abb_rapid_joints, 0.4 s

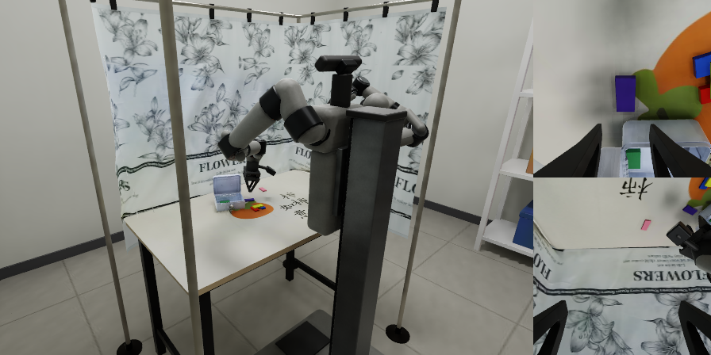R joints 52 80 114 -136 24 -68 -91, 274 -252 349, 55 4 -83, 0 100 5, 89. L joints -47 13 -67 -86 -44 34 -82, 473 -19 63, 7 11 -99, -88 48 -1, 38. Camera -625 811 618, 72 -61 -34, -65 -76 0
T_ROB_R: MoveAbsJ [51.9,80.3,114.1,-136.3,24.4,-68.3,-90.5], vmax, fine, tool0;
T_ROB_R: g_MoveTo 89.4;
T_ROB_L: MoveAbsJ [-46.6,13.1,-67.3,-85.8,-43.7,34.4,-82.4], vmax, fine, tool0;
T_ROB_L: g_MoveTo 37.9;

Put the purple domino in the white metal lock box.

T_ROB_L: MoveAbsJ [-46.4,11.6,-68.5,-82.6,-41.9,35.7,-79.7], vmax, fine, tool0;
T_ROB_L: g_MoveTo 39.1;
